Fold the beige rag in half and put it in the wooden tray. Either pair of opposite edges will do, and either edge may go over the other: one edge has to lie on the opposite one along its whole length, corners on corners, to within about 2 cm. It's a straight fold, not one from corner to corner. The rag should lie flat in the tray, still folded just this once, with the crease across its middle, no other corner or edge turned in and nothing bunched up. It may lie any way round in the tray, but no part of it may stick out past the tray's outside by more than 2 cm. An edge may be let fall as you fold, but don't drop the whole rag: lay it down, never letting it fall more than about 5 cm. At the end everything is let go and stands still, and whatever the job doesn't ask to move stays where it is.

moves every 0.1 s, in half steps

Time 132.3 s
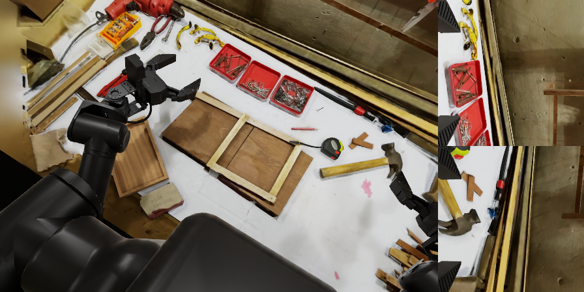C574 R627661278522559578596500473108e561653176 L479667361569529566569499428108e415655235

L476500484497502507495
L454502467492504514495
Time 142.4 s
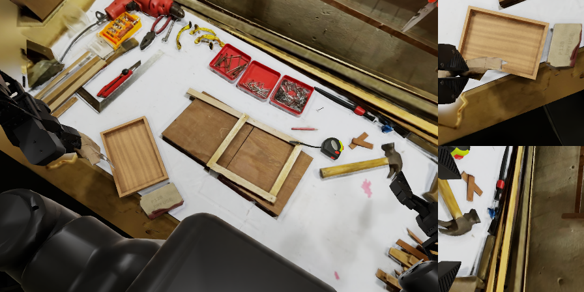C574 R627661278522559578596500473108e561653176 L410650290499600500420500441009e368573225

L528498497500524500492
L515498498500514500492
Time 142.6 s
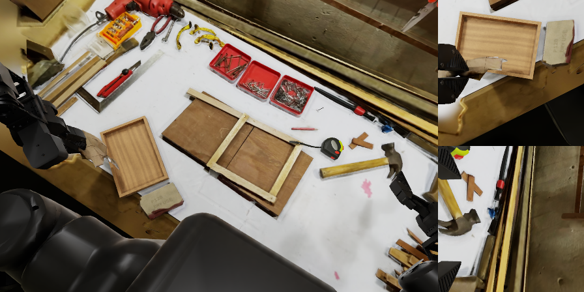C574 R627661278522559578596500473108e561653176 L412650290500600500416500446009e367573227

L511498498501512502492
L512498497501514502492e499486514
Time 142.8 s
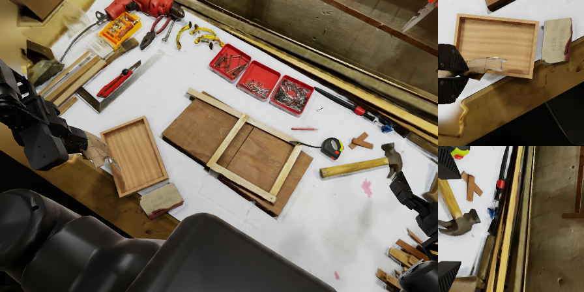C574 R627661278522559578596500473108e561653176 L413650290500600500414500450009e367573228

L517498497498514501492e499486517
L514498496498514501492
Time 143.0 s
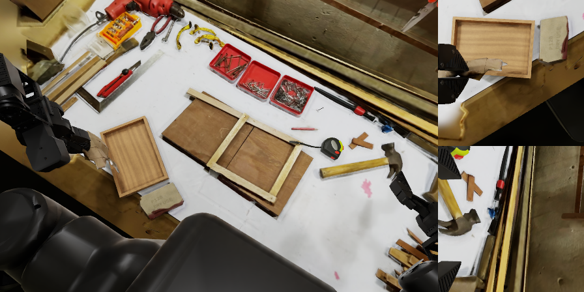C574 R627661278522559578596500473108e561653176 L415650290500600500411500454009e367572230

L514498496500514500492
L512498497501512502492
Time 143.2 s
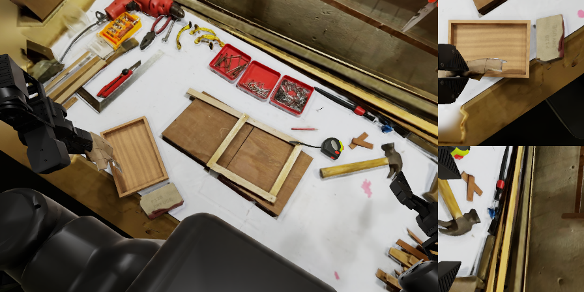C574 R627661278522559578596500473108e561653176 L416650289500600500410500457009e366572231

L509498499501508502492
hold
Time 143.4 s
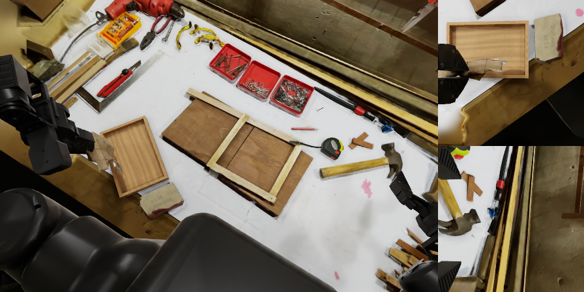C574 R627661278522559578596500473108e561653176 L417650289500600500409500459009e366572232

hold
hold
